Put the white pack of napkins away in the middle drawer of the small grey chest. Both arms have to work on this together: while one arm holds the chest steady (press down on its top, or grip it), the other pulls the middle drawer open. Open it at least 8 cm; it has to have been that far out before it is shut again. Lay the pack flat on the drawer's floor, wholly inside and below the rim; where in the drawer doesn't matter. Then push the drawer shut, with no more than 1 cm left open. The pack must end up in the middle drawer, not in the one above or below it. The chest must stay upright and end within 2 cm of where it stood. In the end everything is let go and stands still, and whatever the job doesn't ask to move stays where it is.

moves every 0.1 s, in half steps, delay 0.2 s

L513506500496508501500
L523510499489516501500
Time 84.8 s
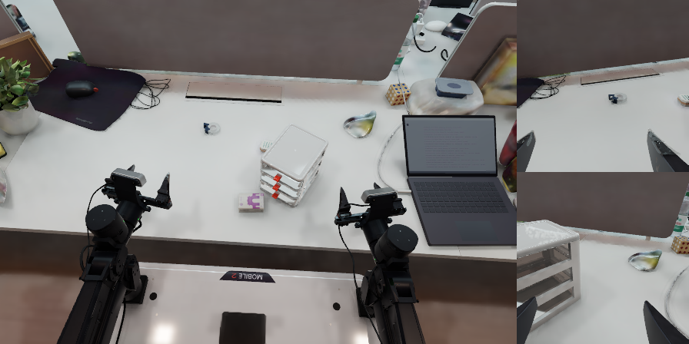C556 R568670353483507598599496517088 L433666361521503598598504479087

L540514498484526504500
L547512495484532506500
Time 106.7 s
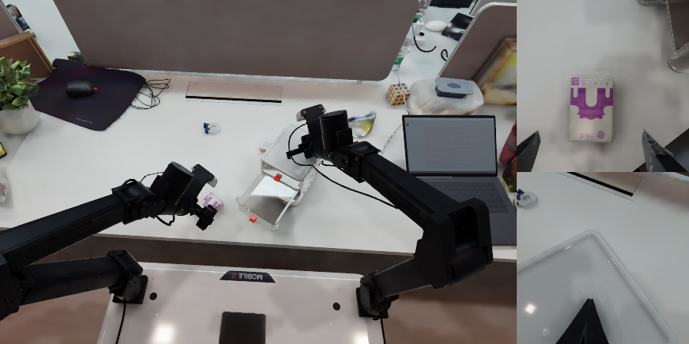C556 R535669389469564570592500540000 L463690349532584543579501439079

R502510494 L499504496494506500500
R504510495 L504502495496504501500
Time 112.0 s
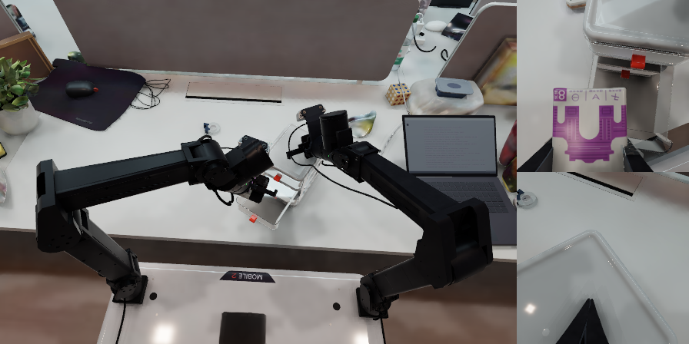C556 R535669389469564570592500540000 L497666349520587545592500461043

R504510495 L545558497502520499490
R502510494 L534556498502518501490
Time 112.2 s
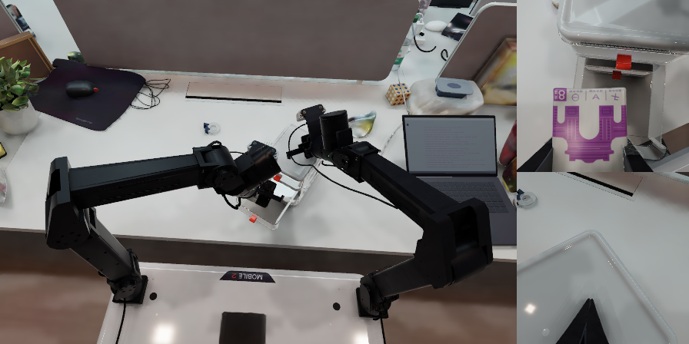C556 R535669389469564570592500540000 L502671349522586545589500455043

R502510494 L523548499502512499490
R504510495 L514542502503506497490
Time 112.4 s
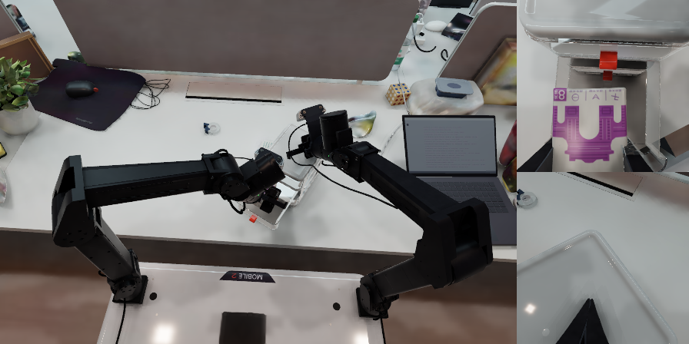C556 R535669389469564570592500540000 L505677349524587543587501450043

R502510494 L510538503
R502510494 L510526503
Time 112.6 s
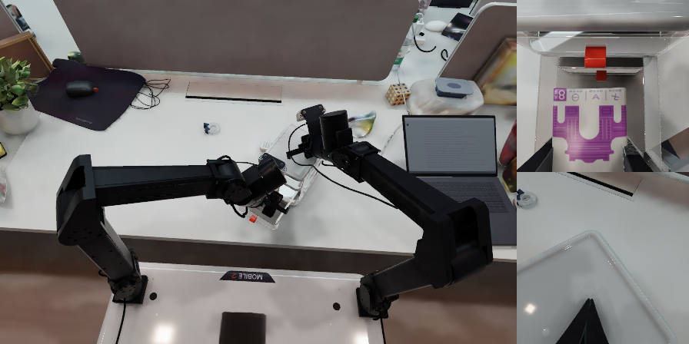C556 R535669389469564570592500540000 L506682349525586544586501449043

R504510495 L508522502
R504510495 L504520501
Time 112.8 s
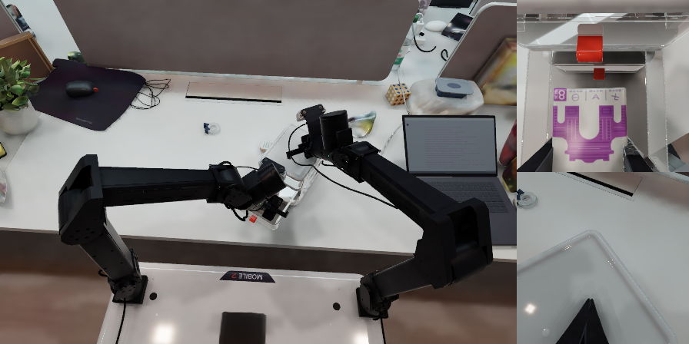C556 R535669389469564570592500540000 L506685349526586544586500448043

R504510495 L503518503
R502510494 L503516503
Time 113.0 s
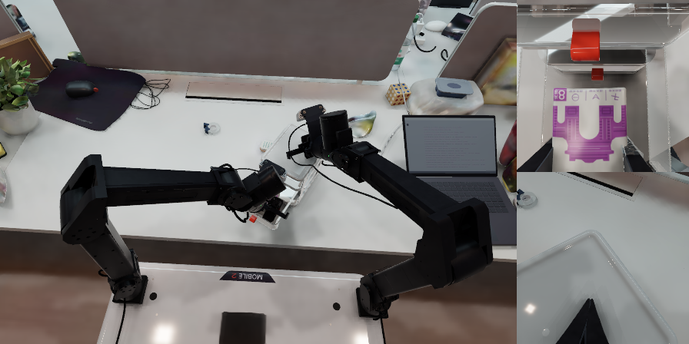C556 R535669389469564570592500540000 L506686349526586544586500448043

R502510494 L504516501
R504510495 L502516501
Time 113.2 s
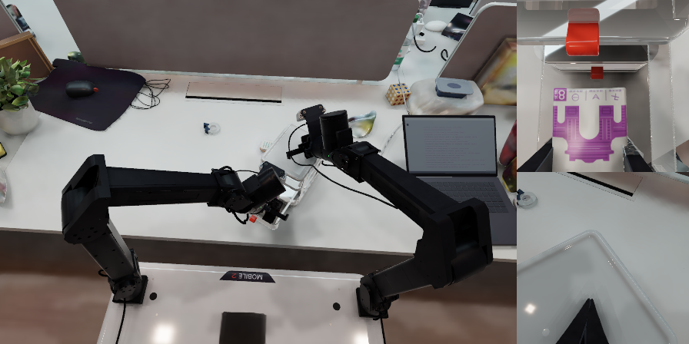C556 R535669389469564570592500540000 L506688349526586544586500448043

R504510495 L504514501
R502510494 L504508501
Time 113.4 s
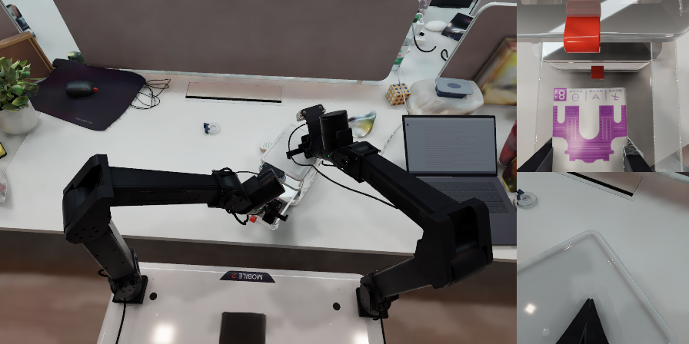C556 R535669389469564570592500540000 L506690349526586544586500448043

R504510495 L503504503
R504510495
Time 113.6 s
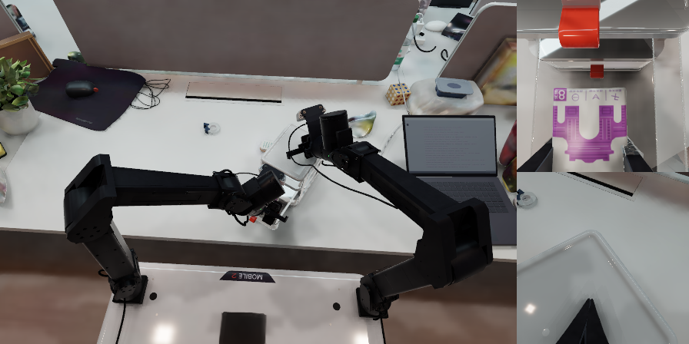C556 R535669389469564570592500540000 L506690349526586544586500449043

R504510495
R502510494
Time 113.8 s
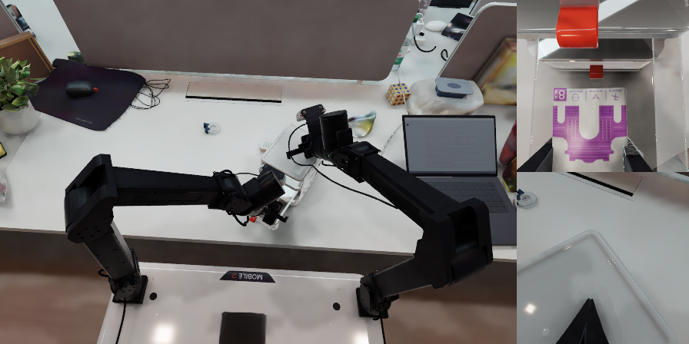C556 R535669389469564570592500540000 L506691349526586544586500448043

R502510494
R504510495
R502510494
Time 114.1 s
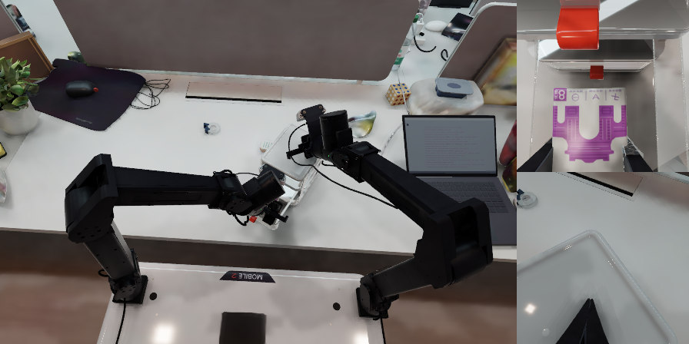C556 R535669389469564570592500540000 L506691349526586544586500448043

R502510494 L500500500500502500518
R504510495 L500500500500502500518
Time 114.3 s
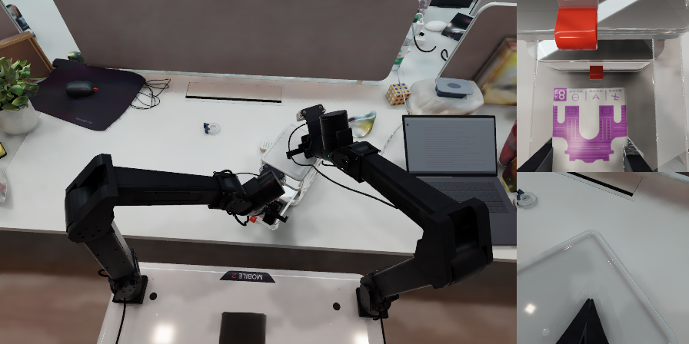C556 R535669389469564570592500540000 L507691349526586544585500448043

R504510495 L501500498500500500515
R502510494
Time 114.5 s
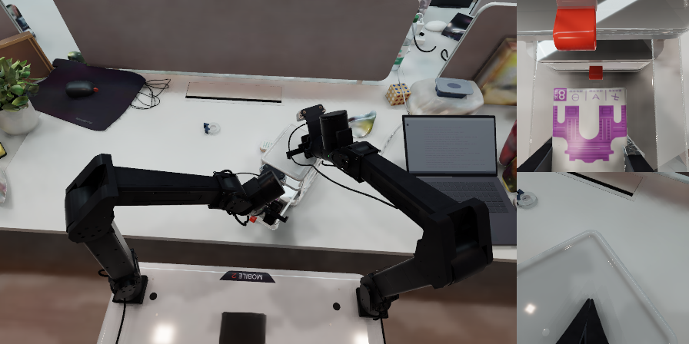C556 R535669389469564570592500540000 L507691349527586544585500448051

R502510494
R504510495
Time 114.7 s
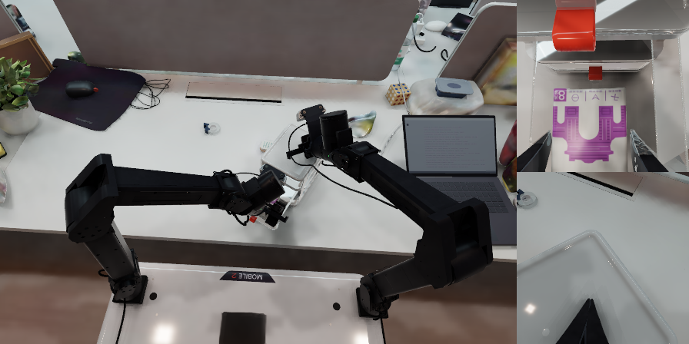C556 R535669389469564570592500540000 L507691349527586544585500447059

R504510495
R502510494 L497474497
R502510494 L493446494
R504510495 L482422476506500495500
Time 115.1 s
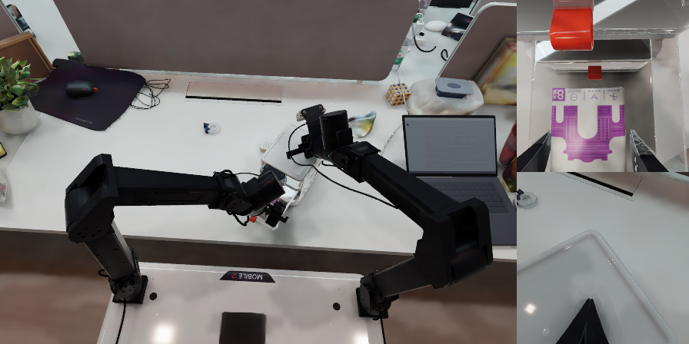C556 R535669389469564570592500540000 L507690349526586543585501447059

R504510495 L470418460510500495500
R502510494 L458452444514498494500
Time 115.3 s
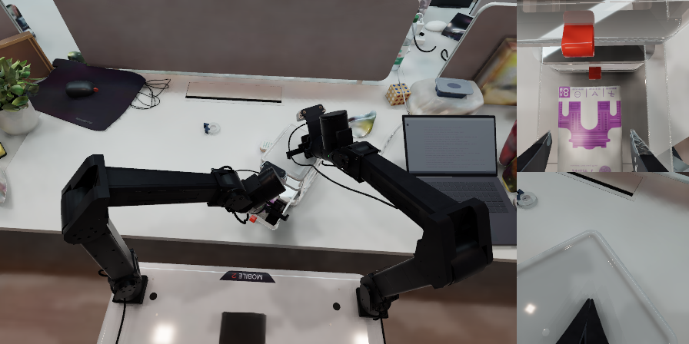C556 R535669389469564570592500540000 L506685348527586544585500447059

R502510494 L453488440514496494500
R504510495 L455506443515496492500
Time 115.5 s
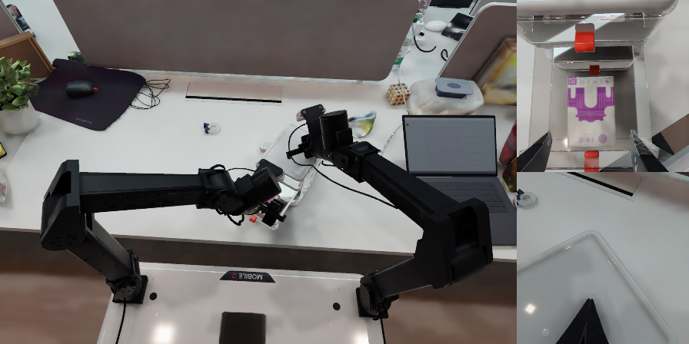C556 R535669389469564570592500540000 L503676342531582548584500446059

R502510494 L474526463516496488500
R502510494 L485550479516496488500
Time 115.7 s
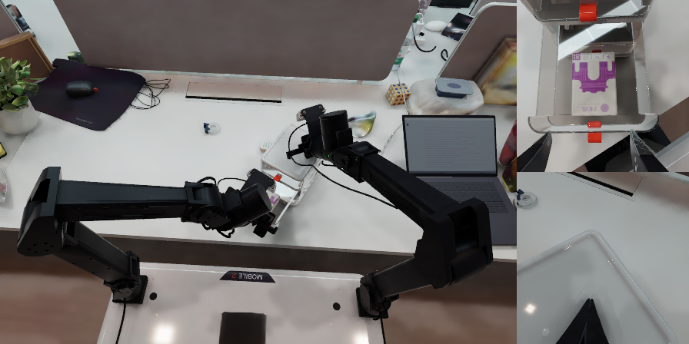C556 R535669389469564570592500540000 L498678335532580551584501446059

R504510495 L493554489514496489500
R504510495 L512534516512498489500
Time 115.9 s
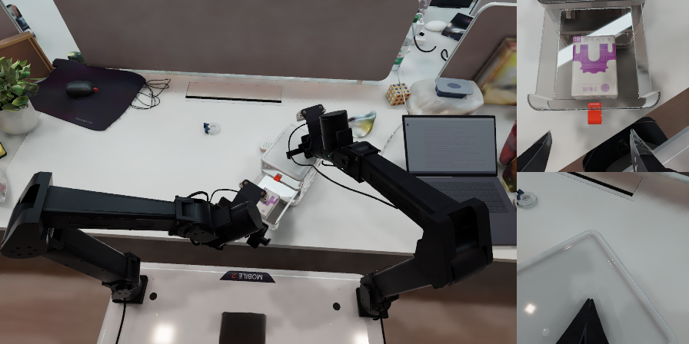C556 R535669389469564570592500540000 L496683332533577555584502446059

R502510494 L531518543510498488500
R504510495 L542508563511498491500
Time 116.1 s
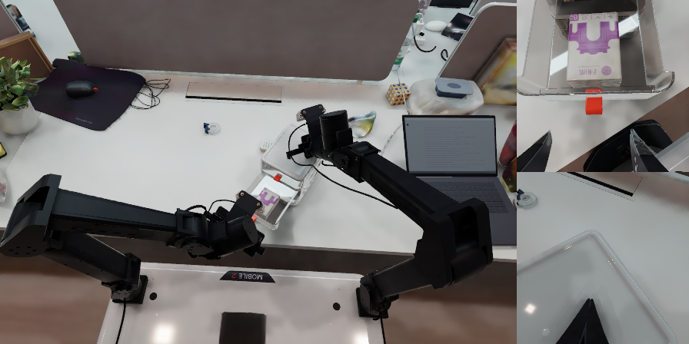C556 R535669389469564570592500540000 L496688332535574557584501446059

R504510495 L546502564513502491500
R504510495 L549494567516502490500
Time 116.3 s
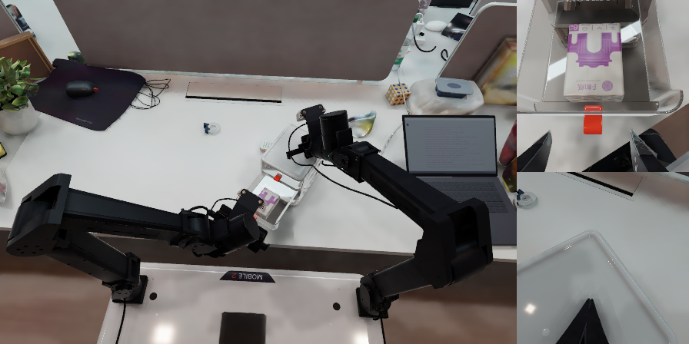C556 R535669389469564570592500540000 L499690338536572560585501448059

R502510494 L552488570517502486500
R504510495 L542488554514502488500
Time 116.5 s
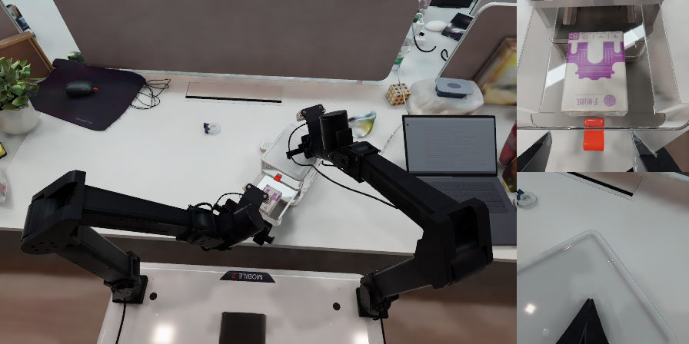C556 R535669389469564570592500540000 L502690344537569562585502448059

R504510495 L539488549514502488500
R502510494 L536490546514502489500
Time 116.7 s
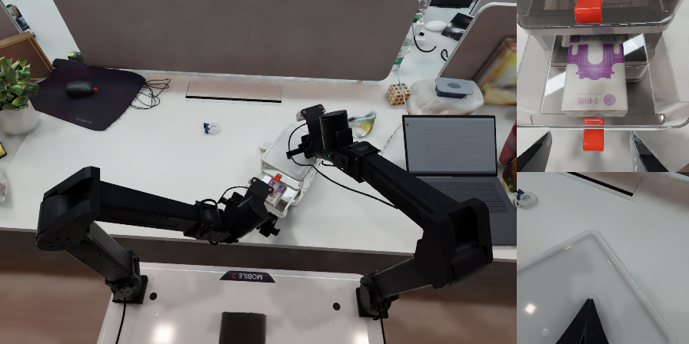C556 R535669389469564570592500540000 L506690350539565565585501448059

R502510494 L534490546514502489500
R504510495 L528490538511502491500
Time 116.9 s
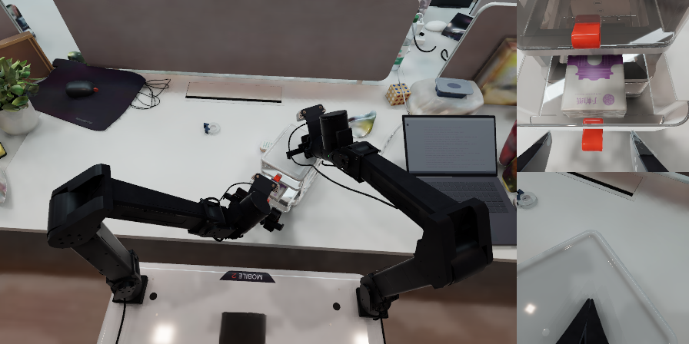C556 R535669389469564570592500540000 L509690353541562567585501447059

R504510495 L520488523508502494500
R502510494 L517490520506500493500
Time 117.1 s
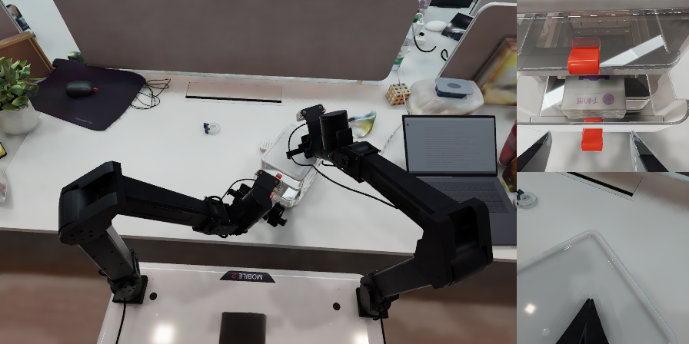C556 R535669389469564570592500540000 L511691357542559569585501447059

R502510494 L517490520506500493500
R504510495 L516492522506500493500
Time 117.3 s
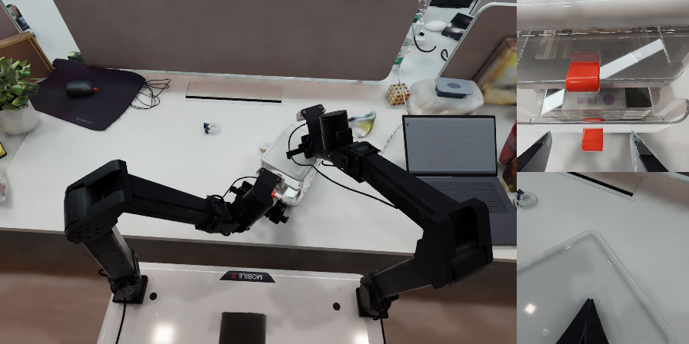C556 R535669389469564570592500540000 L512690358543557570585501447059

R504510495 L515492519506502495500
R502510494 L513492519506502495500
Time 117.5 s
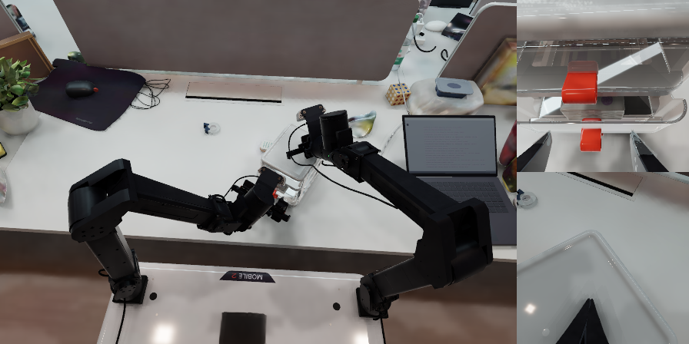C556 R535669389469564570592500540000 L513690360544556571585501447059

R504510495 L514492517506500495500
R504510495 L514492517506500495500
